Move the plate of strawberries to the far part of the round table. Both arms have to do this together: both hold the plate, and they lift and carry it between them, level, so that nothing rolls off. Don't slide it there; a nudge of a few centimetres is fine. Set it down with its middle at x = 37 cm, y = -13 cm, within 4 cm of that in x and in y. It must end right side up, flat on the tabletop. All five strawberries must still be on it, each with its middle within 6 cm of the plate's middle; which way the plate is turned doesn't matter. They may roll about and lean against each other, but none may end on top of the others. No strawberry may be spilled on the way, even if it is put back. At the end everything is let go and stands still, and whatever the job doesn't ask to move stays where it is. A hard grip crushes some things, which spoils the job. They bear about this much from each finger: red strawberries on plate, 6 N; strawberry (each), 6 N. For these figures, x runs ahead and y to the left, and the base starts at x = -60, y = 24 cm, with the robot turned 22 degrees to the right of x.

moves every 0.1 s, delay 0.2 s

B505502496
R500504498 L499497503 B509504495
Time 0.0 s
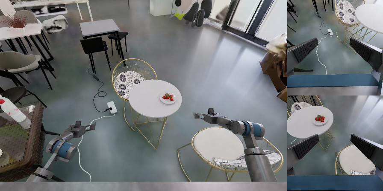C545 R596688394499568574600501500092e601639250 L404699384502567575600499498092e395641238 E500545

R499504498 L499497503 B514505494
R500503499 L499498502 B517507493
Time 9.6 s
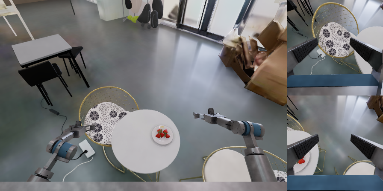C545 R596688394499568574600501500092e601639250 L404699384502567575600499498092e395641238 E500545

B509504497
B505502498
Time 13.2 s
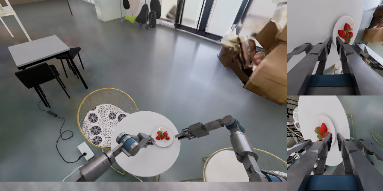C545 R556722367446582519577557473016e595630275 L514723359546582534565443550015e429633266 E500545

R490512502 L502511507
R493508502 L503506505
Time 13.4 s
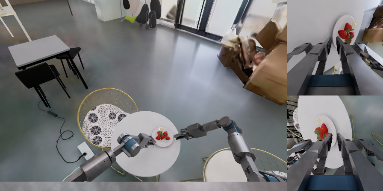C545 R554725368446582520577557473016e593630275 L516726360546582534565443550015e428632269 E500545

R496505501 L503504503
R498503501 L502502502e491496514
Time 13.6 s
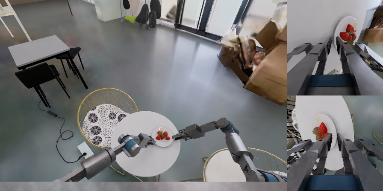C545 R552727368446582520577557473016e593629277 L515729361545582534566443550015e427631272 E500545

R499502500 Le490497513
L498501501
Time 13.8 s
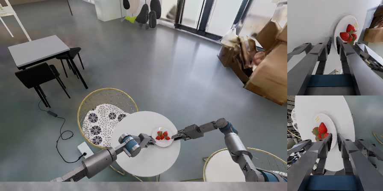C545 R552728368446582520577557473016e593629277 L517729362546582534565443550015e427630274 E500545

hold
hold
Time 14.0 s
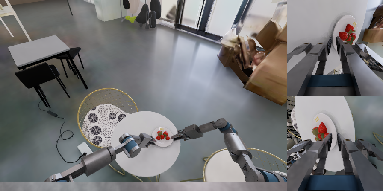C545 R551728369446582520577557473016e592629277 L517729362546582534565443550015e425630276 E500545

hold
R499502499499499501500 L501501501
R498504498 L503502501
R498504500 L503502501
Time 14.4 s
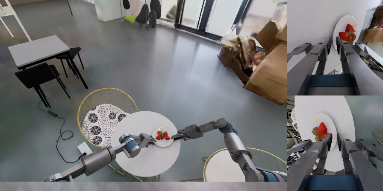C545 R551729368446582519577557473016e592628278 L517729362546582534565443550015e425630276 E500545

R498504501 L502502502e495494513
R498503500 L501502502e492494515
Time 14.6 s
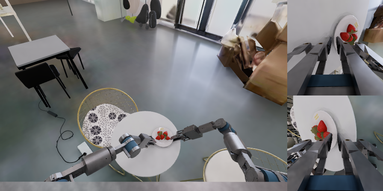C545 R550730368445582518577558473016e592628279 L517730362546582534565443550015e425629277 E500545

R499502500 L500501503
R499502501 L500502501
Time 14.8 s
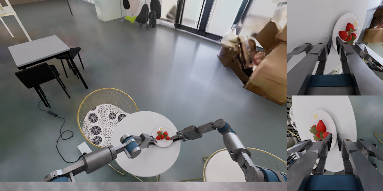C545 R550731368446582518577557473016e593628279 L518730362546582534565443550015e425628279 E500545

R499502501
R499502500500500500494 L501501501500500500494
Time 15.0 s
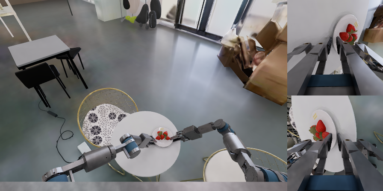C545 R550731368446582518577557473016e593627279 L517731363546582534565443550015e424628281 E500545

R499502500500500500494 L502502501500500500494e500495508
R499501500500500500486 L501502500500500500487e499496507
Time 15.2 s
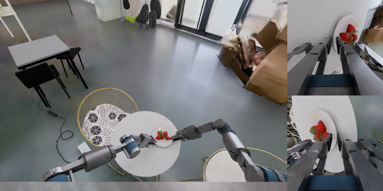C545 R550731368445582519577558473015e593627280 L517731363546582534565443550014e424627281 E500545

R500500500500500500490 L500501500500501501490
R500500500500500500491 L500500500500500500492
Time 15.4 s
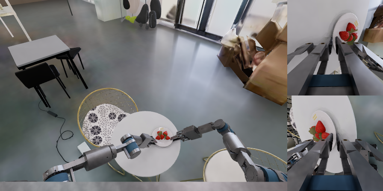C545 R550731368445582519577558473011e593627280 L519731363546582534565443550009e425627282 E500545

R500501500500500500491 L500499500500500500492
R500501500500500500491 L500500500499500500492
